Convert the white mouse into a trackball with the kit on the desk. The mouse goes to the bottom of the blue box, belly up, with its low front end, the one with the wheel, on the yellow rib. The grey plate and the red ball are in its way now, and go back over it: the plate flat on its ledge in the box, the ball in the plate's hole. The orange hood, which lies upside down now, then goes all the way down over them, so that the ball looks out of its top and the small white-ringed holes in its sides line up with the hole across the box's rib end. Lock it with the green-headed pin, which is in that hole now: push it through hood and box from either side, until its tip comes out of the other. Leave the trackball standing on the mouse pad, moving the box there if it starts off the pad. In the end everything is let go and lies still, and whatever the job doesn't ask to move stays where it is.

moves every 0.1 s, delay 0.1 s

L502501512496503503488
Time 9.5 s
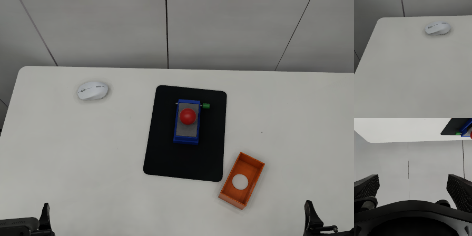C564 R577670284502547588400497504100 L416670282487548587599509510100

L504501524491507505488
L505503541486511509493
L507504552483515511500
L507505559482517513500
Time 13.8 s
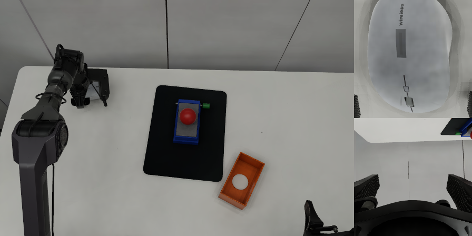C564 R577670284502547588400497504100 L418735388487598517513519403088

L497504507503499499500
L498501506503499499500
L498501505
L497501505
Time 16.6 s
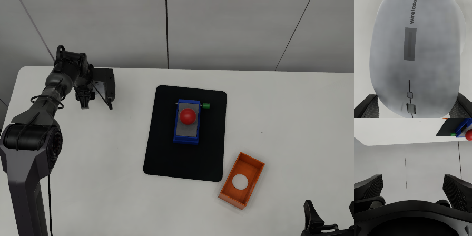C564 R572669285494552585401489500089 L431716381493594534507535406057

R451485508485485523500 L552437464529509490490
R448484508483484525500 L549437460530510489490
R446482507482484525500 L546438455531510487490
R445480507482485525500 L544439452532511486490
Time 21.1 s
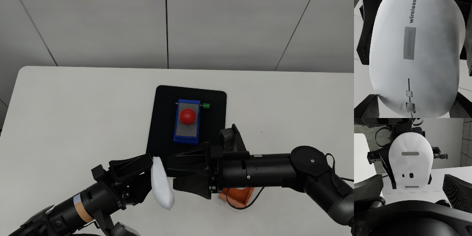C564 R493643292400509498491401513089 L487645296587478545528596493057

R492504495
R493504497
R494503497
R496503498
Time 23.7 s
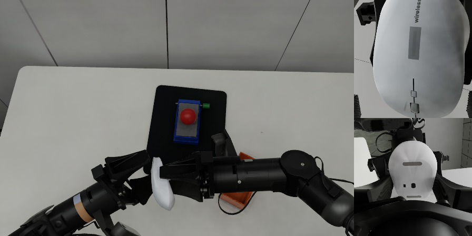C564 R490645291400509497491402515058 L487645296586478545528596493087

R500498500
R500498500 L492502496
R500498500 L483504492
R505507513501502494490 L478508492497499500500
R511517527501505487490 L478512492493499501500
R520530545501509478490 L483516505485497501500
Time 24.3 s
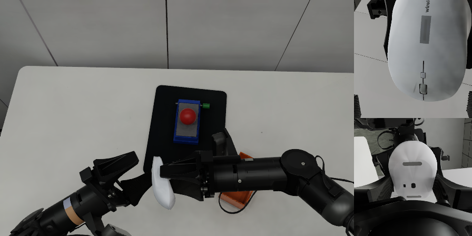C564 R491646293401513499487402513058 L481645295585477547530595493087

R526541557501511472490 L489519516479496501500
R533548565500513468490 L495524529472493500500
R538550568500514466490 L498524539468490500500
R542550569500515466490 L501526543465488500500
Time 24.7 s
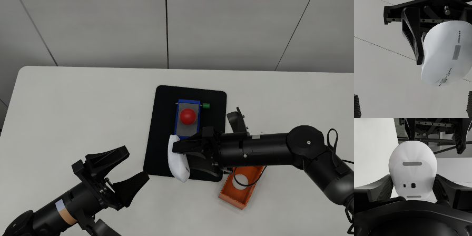C564 R500658311410543509458410516058 L478650301582489556531591473087

R544549570500516466490 L501527544464487499500
R547547569501516466490 L503529542464486499500
R548546570502516467490 L504530541465486498500
R550544571502515467490 L505532538465485498500
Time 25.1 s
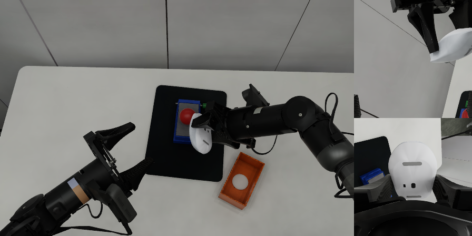C564 R514673330434573519431432524058 L479657314574512567537576446087

R551543571503515467490 L506532536466484498500
R551543570504515468490 L508533534467482498500
R551543568504515468490 L509534533467481498500
R550542567505514468490 L510534530468480498500
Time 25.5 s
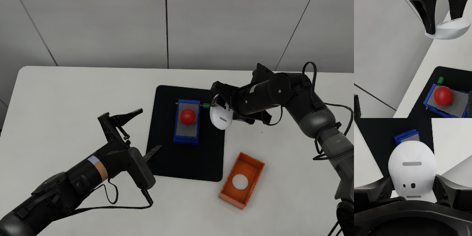C564 R529687351467590527415459534058 L483667326561536570549553431087

R550541566506514468490 L512535528469479498500
R548538559506513470490 L513536526470478499500
R544536552505512472490 L514536524471476499500
R536529541505510478490 L515537522473476500500
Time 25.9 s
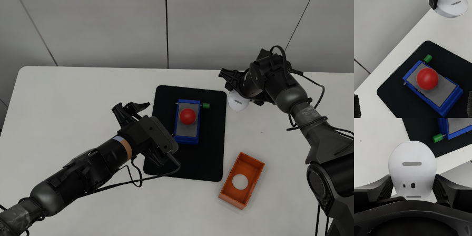C564 R545700370503594533412487545058 L488677335546558568567528431087

R529522532505508482490 L515538520474475500500
R519513521504505488490 L516540518475474500500
R512507514503503492490 L517541516475473500500
R506502508502501496490 L517541513476472500500
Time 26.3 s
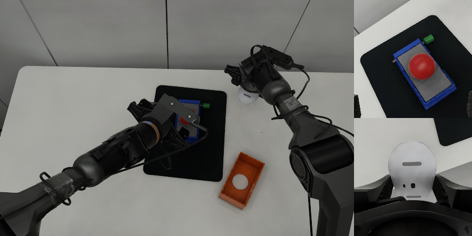C564 R552707377519592534414499551058 L494688343528575560584511447087

R503500505502500497490 L517541511477472500500
R501500504 L515540508479473500500
R501500503 L514537506481475500500
R501500503 L510531502485480500500
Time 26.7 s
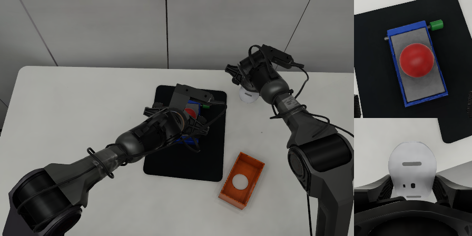C564 R553707378521592534414500551058 L500701348512587548596501473087

R502500503 L507525500487484501500
R501500503 L504517498491490501500
R501500502 L502511497494493502500
L500506496497496502500
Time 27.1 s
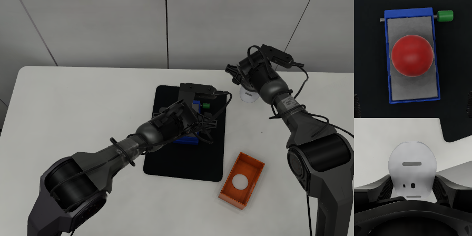C564 R553707378522591535414501551058 L503707348507591541599498487087

L499504496498498502500
L498503496
L498503496
L498503496
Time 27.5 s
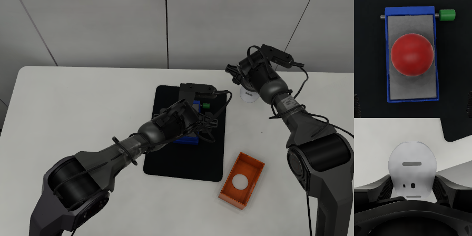C564 R553707378522591535414501551058 L503707348506591540599498489087

L498503496
L499503497
L499502498
hold
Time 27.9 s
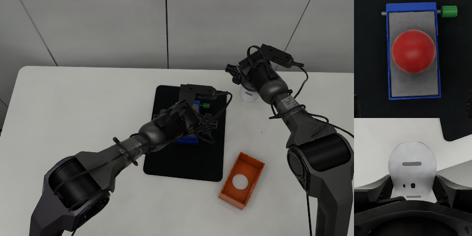C564 R553707379522591536414501551058 L502708348505592539599500489087

hold
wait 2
L501507507
L502514514501498500500
L504524521
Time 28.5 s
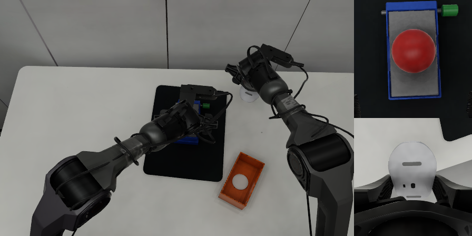C564 R553707379522591536414501551058 L503709348504592539599500489087

L504530525502497500500
L504532527502497499500
L503532527503498499500
L502528524
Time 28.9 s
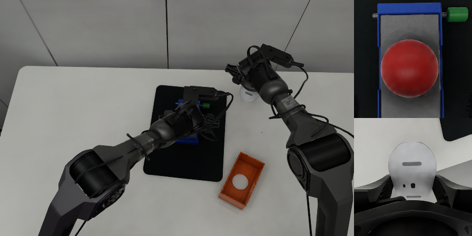C564 R553707379522591536414501551058 L505721354502592539600501492087

L501525521
L501518517
L501512514
L500506511
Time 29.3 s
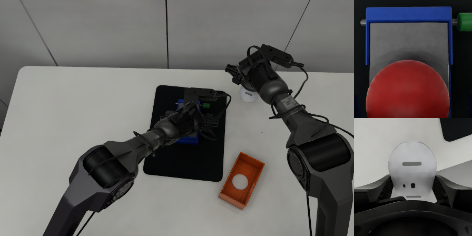C564 R553707379522591535414501551058 L505729358501592539600502492087

L500502509
L500499507
L500498506
L500498506
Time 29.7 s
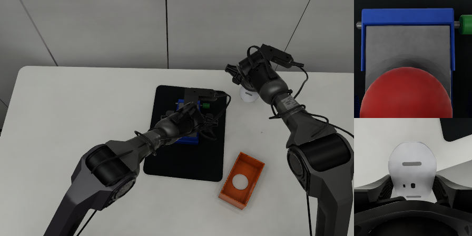C564 R553707379522591535414501551058 L505730359502592539600501492087

L500498506
L499498505
L499499503
hold
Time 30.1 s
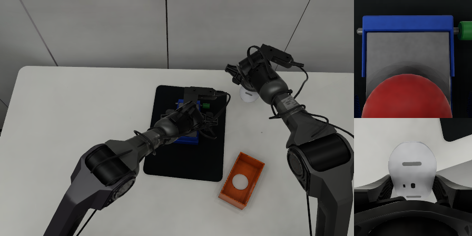C564 R553707379522591535414501551058 L505729360503591541600500492087

hold
hold
hold
L500500500499500500460
L500500500499500500460
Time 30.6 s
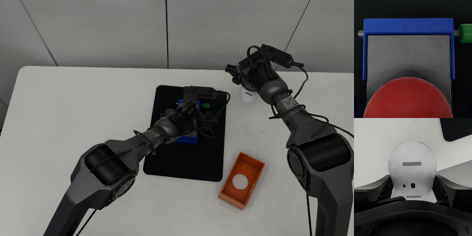C564 R553707379522591535414501551058 L505729360503591541600500492074

L500500500500500500473
L501500499500500500486
L501501499500500500486
L500501499500500500486
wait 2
L500495499
L499490499
L492481502499498500490
L486473505499497500490
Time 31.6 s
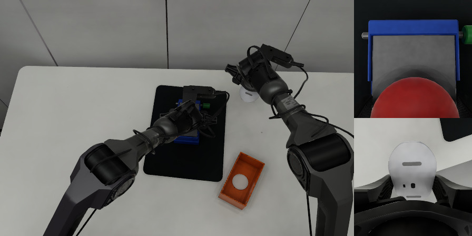C564 R553707379522591535414501551058 L504729360502591540600501493062

L472467512499493499490
L459465520500489499490
L445471528501487500490
L440479531501486500490
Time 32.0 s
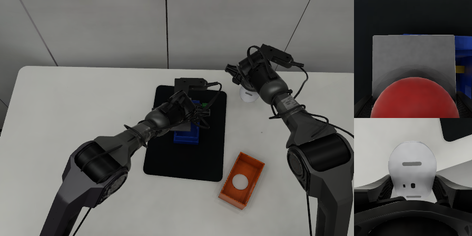C564 R553707379522591535414501551058 L494722365499592539600501502062

R485503496498497501490 L439488530501486500490
R471506492496494501490 L439493529500486501490
R451509485494489502490 L443495526500487501490
R438513479492486502490 L447495524500488501490
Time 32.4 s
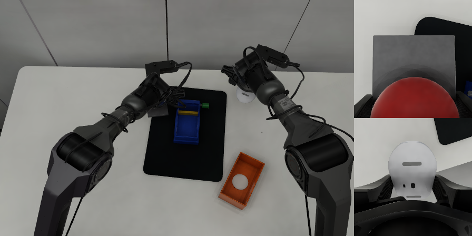C564 R546707377519592535411501546058 L475721376492592539598501519062

R431515473490483502490 L458496519501491500490
R429515470490483503490 L466496515500493500490
R432515468490483503490 L480496509500496500490
R436515468491483502490 L489495506
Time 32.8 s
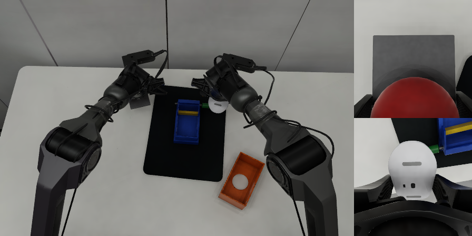C564 R523712370510595531404501528058 L462721382488592538596501528062

R446517471492485502490 L496495502
R455518474494488501490 L498495501
R470517481495492501490 L499495500
R481516486496495500490 L499495500
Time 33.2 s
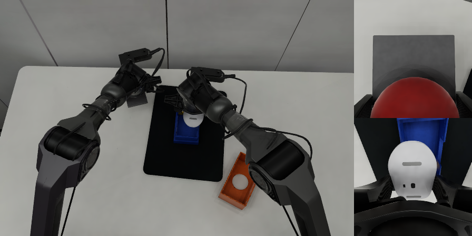C564 R507717361504597526401501513058 L462721382488592538596501528062

R491511494497498501490 L499495500
R495508498 L499495500
R497504500 L499496500
R497503500 L500497500
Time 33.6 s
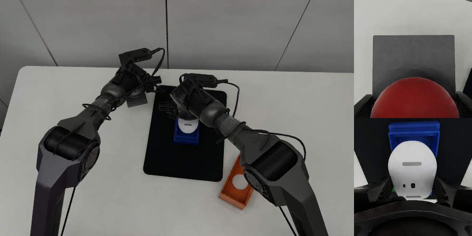C564 R505719360504597524401501512058 L462721382488592538596501528062

R498503499 L500497501
R498503499 L500497501
R498503499 L500497501
R498503499
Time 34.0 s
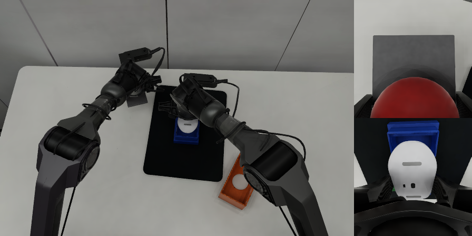C564 R505719360504597524401501511058 L462720382488592538596501528062

R499503499
hold
hold
hold
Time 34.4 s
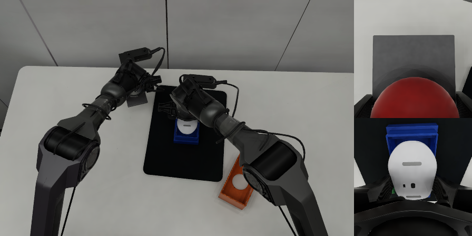C564 R504720359503597523401501511058 L462720382488592538596501528062

hold
R501499503
R502500504499500499490
R502500505
R504500504498500498490
R505505501
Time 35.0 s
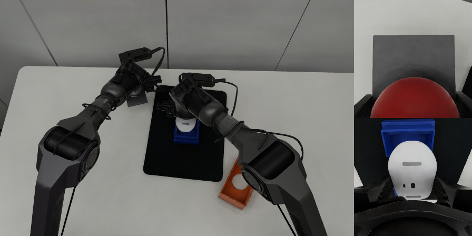C564 R503720361502597524401500510058 L462720382488592538596501528062

R505510500
R505513500
R505515500
R504516500
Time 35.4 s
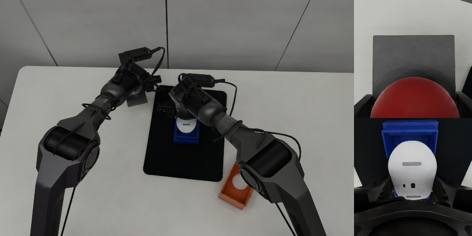C564 R504723361504597522401501510058 L462720382488592538596501528062

R504516500
R503512500
R504507502
R504505504
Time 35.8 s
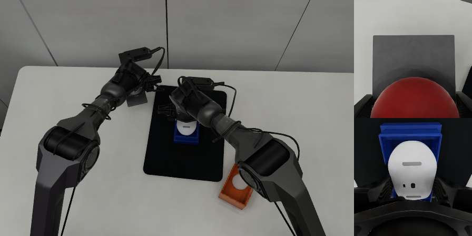C564 R504727361504598522400502509058 L462720382488592538596501528062

R503505504505501499490
R501505503510501499490
R501506502513501499490
R500503501515500499490
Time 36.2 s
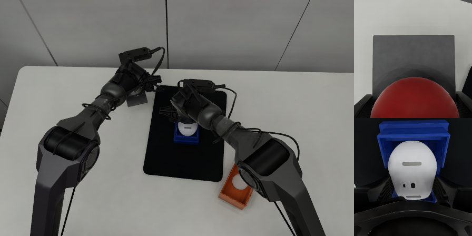C564 R505730362505596528401502511058 L462720382488592538596501528062

R499500500511499499490
R499500500506499500490
hold
hold
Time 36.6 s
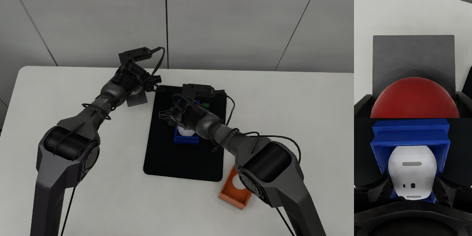C564 R504730362505593536401501511058 L462720382488592538596501528062

hold
hold
hold
hold
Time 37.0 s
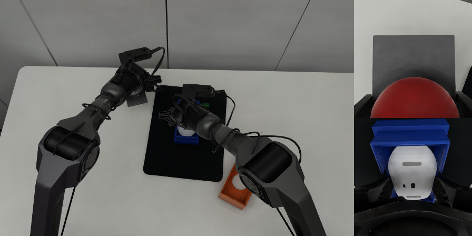C564 R504730362504593536401501510058 L462720382488592538596501528062

hold
hold
hold
R501500500500500499523
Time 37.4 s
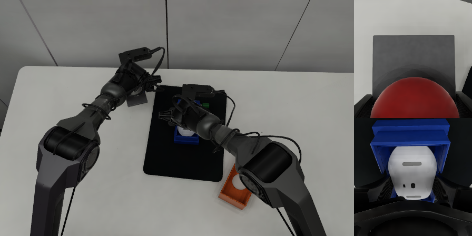C564 R504730362504593537401501510058 L462720382488592538596501528062

R501500500500500499523
R501500500500501500516
hold
hold
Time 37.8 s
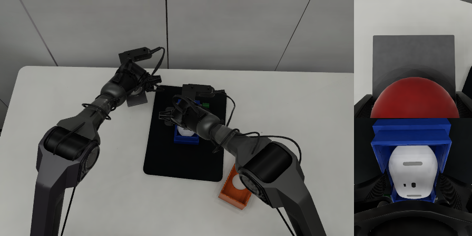C564 R505730362505593537401501510080 L462720382488592538596501528062

hold
hold
R500490495
R500480490
R506468486499497499464
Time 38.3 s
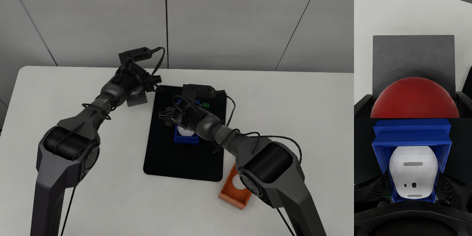C564 R505729361505593537401501510080 L462720382488592538596501528062

R510461483499494499464
R522464482497488499478 L514500495500503502490
R532470482496484499500 L527500490500507504490
R541479484495480499500 L544498484500511505490
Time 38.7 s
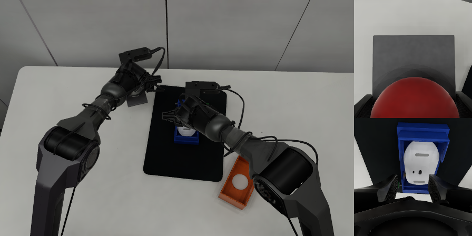C564 R510717355503594535400504499045 L464720381488592538596502527062

R547485487495478499500 L557496479500514507490
R545489489496477501500 L563494475499514507490
R542492489496477501500 L563494472499513507490
R538493489497477502500 L559501468497513506490
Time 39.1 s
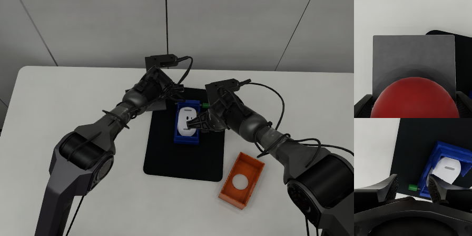C564 R526713349497596528403504475045 L483716374490591540599507511062

R536493489497478502500 L555507464495512505490
R533494487498478503500 L545516466494511505490
R531494486499478503500 L537522469494510504490
R529495483500477503500 L525525477495507503490
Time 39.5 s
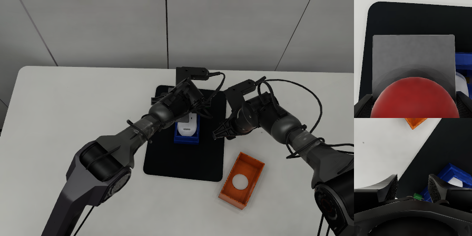C564 R539711344490597521412501452045 L500717363491592538599510498062

R528495482500476503500 L515526484496504502490
R527495479501475503500 L507521492497502501490
R525496476501474502500 L503518496
R522498473501475501500 L501515497
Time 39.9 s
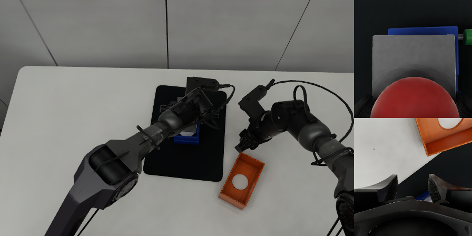C564 R548710336482597517429499430045 L503720360491593536599511494062

R520499471501476501500 L501513497
R515500475500481501500 L501512497
R511500479500484500500 L501511497
R506500486500490500500 L501511498
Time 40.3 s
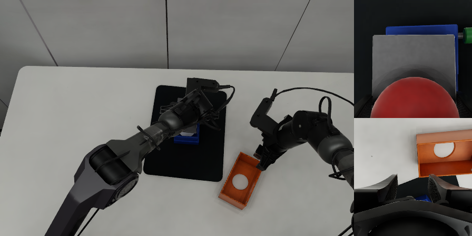C564 R554710328479597513448500415045 L503721360492593536599511494062

R503500491500494501500 L501509498
R501499495 L500507498
R500499498 L500503498
hold
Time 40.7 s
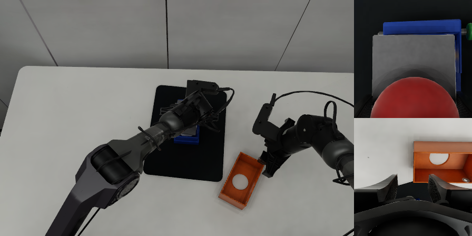C564 R555710326479597512453501412045 L503724359491593535599512493062

hold
L501498500
hold
hold
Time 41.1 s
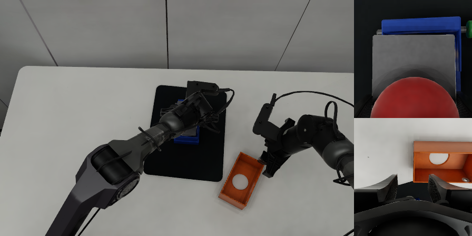C564 R555710326478597512452500412045 L503724359491593535599512493062

hold
hold
hold
L500501501
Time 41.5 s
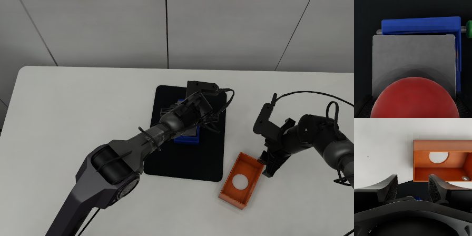C564 R555709326477597512452500412045 L503724359491593535599512493062

L500504501
L500507501
L500509501501500501490
L499509500
L499507500
L498505500
